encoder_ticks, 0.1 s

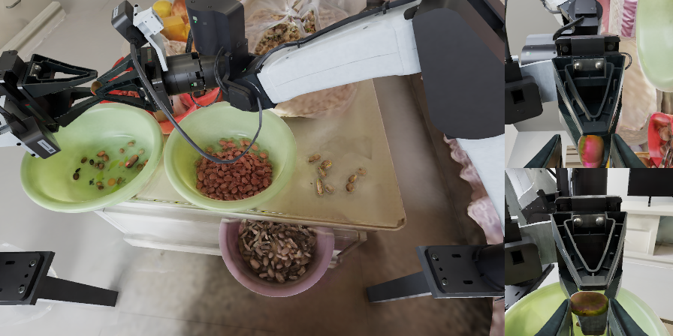R joints 58 139 102 36 -45 0, 236 190 184, -24 97 -2, 97 24 -2, 24. L joints -14 76 15 61 63 90, 234 209 189, 23 -97 0, 1 0 -100, 32. Camera -68 -20 437, 53 -2 -85, -2 -100 1
2710,3632,3208,2458,1532,2048,24,1889,2913,2216,2744,2761,3075,32

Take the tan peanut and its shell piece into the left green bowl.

2710,3632,3208,2457,1532,2048,22,1897,2896,2210,2718,2768,3080,26
